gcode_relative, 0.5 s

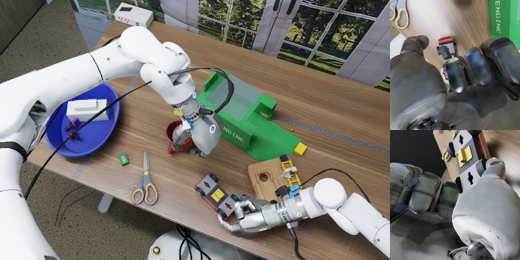R 383 9 70, 37 87 -32, 92 -39 0, 67, tips -66 -124 235, -63 -206 236, -23 -142 136, -2 -144 133, 17 -151 126. L 437 160 229, 11 45 -89, 27 -87 -41, 24, tips -77 146 218, -76 178 219, -45 148 126, -24 150 123, -4 157 116. Camera 111 14 1034, 43 16 -89, 35 -94 0

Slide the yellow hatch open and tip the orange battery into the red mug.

T1 G91 G1 X-0.2 Y3.2 Z30.5 A8.8 B0.4 C-14.6 S23.9
T2 G91 G1 X-9.6 Y-19.4 Z-0.1 A-1.0 B-1.0 C0.0 S26.0
